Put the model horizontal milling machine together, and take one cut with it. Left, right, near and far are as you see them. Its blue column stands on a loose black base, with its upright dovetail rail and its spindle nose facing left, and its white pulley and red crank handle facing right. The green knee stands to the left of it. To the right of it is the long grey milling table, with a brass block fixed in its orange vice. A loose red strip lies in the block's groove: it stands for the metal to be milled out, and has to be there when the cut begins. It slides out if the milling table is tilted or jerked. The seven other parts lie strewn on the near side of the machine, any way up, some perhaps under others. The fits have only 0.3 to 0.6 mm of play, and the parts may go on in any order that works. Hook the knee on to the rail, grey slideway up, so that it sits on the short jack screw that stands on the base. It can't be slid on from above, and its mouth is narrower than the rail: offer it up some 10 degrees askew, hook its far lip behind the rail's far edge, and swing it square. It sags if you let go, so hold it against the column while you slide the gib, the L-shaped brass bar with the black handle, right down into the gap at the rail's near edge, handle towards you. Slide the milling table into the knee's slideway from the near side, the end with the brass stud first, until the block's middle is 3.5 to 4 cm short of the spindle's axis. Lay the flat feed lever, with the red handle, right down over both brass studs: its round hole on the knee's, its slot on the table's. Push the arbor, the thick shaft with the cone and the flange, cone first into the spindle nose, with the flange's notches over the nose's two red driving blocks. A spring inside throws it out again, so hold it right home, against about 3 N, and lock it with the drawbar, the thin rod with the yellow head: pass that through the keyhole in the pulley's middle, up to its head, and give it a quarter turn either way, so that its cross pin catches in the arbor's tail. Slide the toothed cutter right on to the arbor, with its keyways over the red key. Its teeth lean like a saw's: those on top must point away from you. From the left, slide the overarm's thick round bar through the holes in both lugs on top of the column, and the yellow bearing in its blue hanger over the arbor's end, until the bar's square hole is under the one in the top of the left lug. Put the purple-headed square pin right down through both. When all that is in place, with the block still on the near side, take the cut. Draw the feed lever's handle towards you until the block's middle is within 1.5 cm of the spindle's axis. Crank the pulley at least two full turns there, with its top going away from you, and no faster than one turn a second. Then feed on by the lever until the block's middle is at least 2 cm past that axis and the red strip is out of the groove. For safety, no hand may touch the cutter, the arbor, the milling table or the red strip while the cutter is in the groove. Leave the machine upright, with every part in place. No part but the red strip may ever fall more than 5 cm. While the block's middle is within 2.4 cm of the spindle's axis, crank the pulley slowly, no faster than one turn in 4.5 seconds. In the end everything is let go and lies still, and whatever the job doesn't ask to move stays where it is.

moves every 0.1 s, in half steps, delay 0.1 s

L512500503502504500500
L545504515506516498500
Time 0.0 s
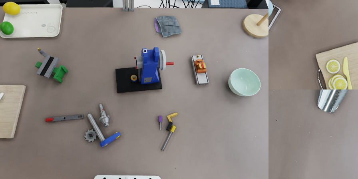C570 R697642297496600502598503520088 L290625313502600502595499470087

L596506529512534493500
L658508537519554489500
L724508535525576483500
L782506520529592476500
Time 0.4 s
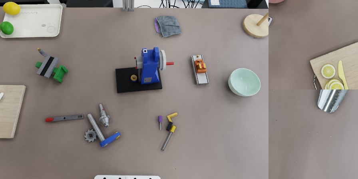C570 R697642297496600502598503520088 L300626316504600506591499459087

L735502509523576479500
L763496483525584475500
L784488452524590469500
L728488453519572475500
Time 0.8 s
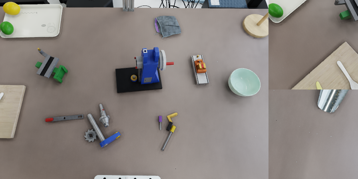C570 R697642297496600502598503520088 L330626318517598513571497430087

L746478426520580471500
L745470402518580467500
L692474415515564473500
L687470401512564471500
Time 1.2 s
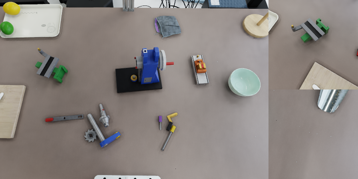C570 R697642297496600502598503520088 L360624310533594513544497410087

L661468403511556473500
L629472415509546479500
L591478437505534486500
L556486459503520490500
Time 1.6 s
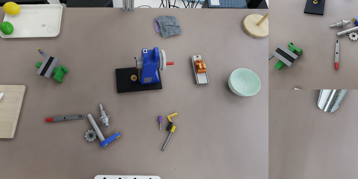C570 R697642297496600502598503520088 L379621300545589508522498402087

L531492476502512494500
L515496487502506496500
L508498494
L504498496
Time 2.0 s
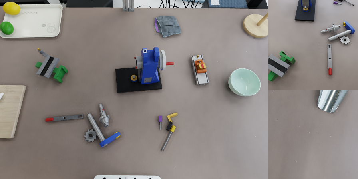C570 R697642297496600502598503520088 L384620296548587506515499401087

hold
hold
R479496511504490502500
R418484539512466507500
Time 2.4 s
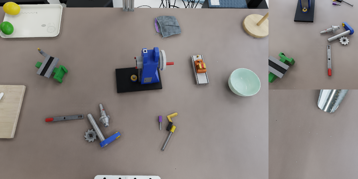C570 R697642297496600502598503520088 L385620295549587506515499401087

R326466568523432517500
R220444582536392528500
R251448566531406524500
R186432546538382534500
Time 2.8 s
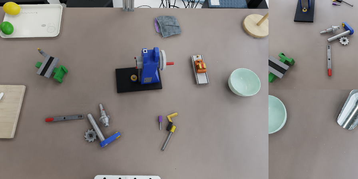C570 R680639304490599508590506543088 L385619295549587506514499401087

R263448521528412526500
R211432494532392532500
R281446484523418525500
R247432458528404530500
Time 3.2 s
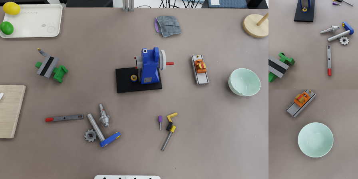C570 R647632308473595513563507577088 L385620295549587506515499401087

R252428436528402532500
R304442443522422527500
R341450443519436523500
R400468460511460515500
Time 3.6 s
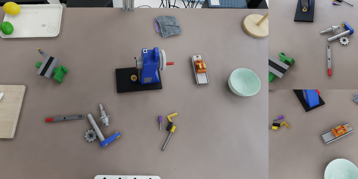C570 R620624303457590510530503595088 L385620295549587506515499401087

R440480473507476510500
R467488486504486506500
R484494493502492504500
R492496496
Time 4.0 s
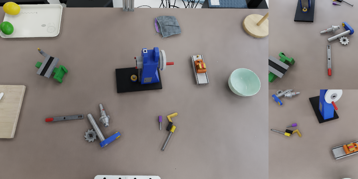C570 R610621299452587508517501598088 L385620295549587506515499401087

R494498498
hold
hold
hold
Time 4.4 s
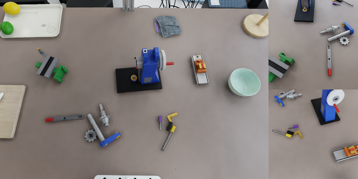C570 R609621299451587507515501599088 L385620295549587506515499401087

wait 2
R498506502500498498500
R486522505502492496500
R467546510502480492500
R441574513503464490500
R415604513505448488500
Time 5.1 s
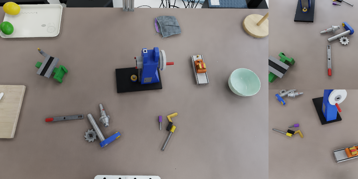C570 R608623299452587506512500599088 L385619295549587506515499401087

R388630508505434486500
R364654498505422484500
R341670483505412484500
R326680464505404486500
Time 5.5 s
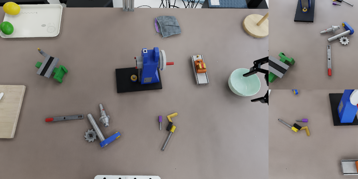C570 R595638301457590496487498599088 L385619295549587506515499401087

R362640464503424490500
R357640448502422492500
R354636432502420494500
R345640415500416496500
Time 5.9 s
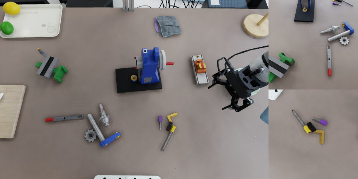C570 R577657297465592483453498588088 L385619295549587506515499401087

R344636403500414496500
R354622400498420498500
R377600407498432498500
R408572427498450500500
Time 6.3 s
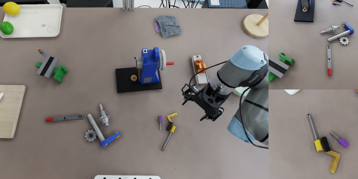C570 R559673286474593473426499567088 L385619295549587506515499401087

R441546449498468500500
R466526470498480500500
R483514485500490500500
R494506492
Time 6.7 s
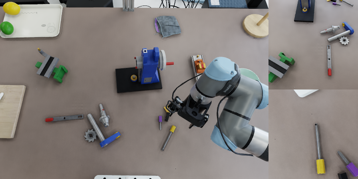C570 R550680279479592468416500554088 L385619295549587506515499401087

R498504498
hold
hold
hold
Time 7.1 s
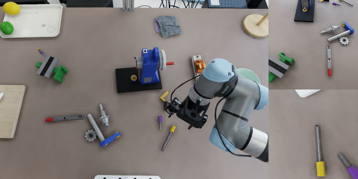C570 R549680278480592468415500552088 L385620295549587506515499401087

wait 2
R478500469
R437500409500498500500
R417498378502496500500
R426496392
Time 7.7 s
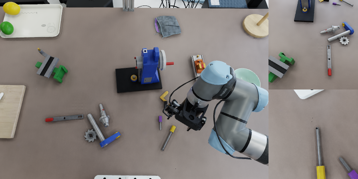C570 R547681275480593468415500552088 L385620295549587506515499401087

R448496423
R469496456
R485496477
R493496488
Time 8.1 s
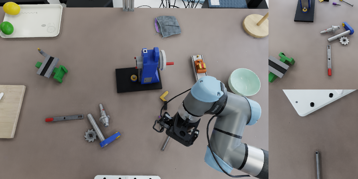C570 R540680264481593468414499551088 L385620295549587506515499401087

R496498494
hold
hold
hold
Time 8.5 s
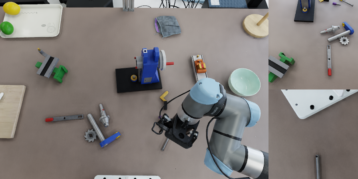C570 R539680263481593468414499551088 L385620295549587506515499401087

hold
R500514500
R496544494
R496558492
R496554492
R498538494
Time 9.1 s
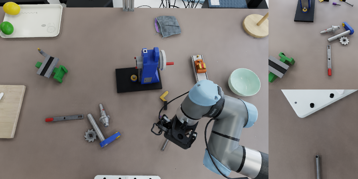C570 R538684262480593468414499551088 L385620295549587506515499401087

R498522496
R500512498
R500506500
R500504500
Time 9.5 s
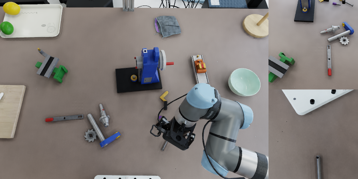C570 R538687262480593468414499551088 L385620295549587506515499401087

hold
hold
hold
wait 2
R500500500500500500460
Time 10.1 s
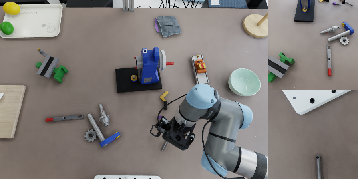C570 R538688262480593468414499551088 L385620295549587506515499401087

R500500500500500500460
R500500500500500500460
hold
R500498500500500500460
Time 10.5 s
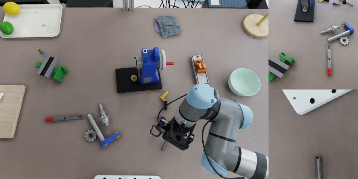C570 R538688262480593468414499551067 L385620295549587506515499401087

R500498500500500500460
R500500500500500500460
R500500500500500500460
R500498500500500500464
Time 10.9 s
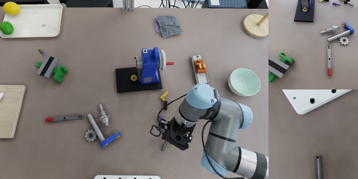C570 R538688262481593468414499551029 L385620295549587506515499401087

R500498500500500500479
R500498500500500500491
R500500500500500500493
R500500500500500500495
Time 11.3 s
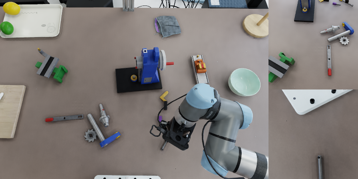C570 R538687262481593468414499551006 L385620295549587506515499401087

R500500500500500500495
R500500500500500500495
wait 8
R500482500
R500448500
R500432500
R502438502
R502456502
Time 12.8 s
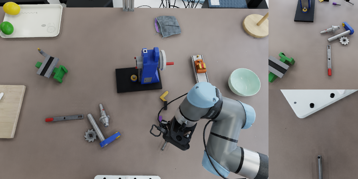C570 R538683262481593468414499551006 L385620295549587506515499401087

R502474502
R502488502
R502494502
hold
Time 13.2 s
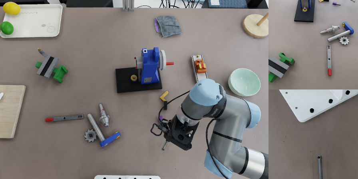C570 R538679262481593468414499551006 L385620295549587506515499401087

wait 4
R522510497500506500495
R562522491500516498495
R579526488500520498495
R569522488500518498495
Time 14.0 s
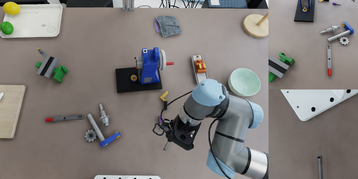C570 R541679261480593469415500553006 L385620295549587506515499401087

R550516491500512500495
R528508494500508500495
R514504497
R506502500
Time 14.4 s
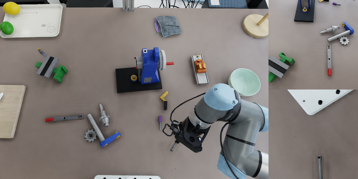C570 R548682260479593470418500558006 L385620295549587506515499401087

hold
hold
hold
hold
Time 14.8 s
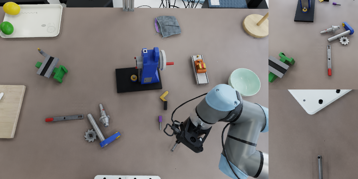C570 R548682260478593470419500559006 L385620295549587506515499401087

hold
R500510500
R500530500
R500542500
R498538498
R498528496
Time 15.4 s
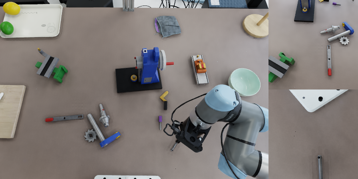C570 R549684261478593470419500559006 L385620295549587506515499401087

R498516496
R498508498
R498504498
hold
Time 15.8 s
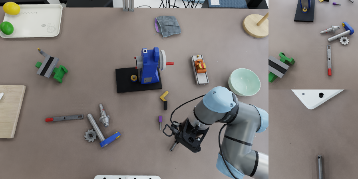C570 R548687260478593470419500559006 L385620295549587506515499401087

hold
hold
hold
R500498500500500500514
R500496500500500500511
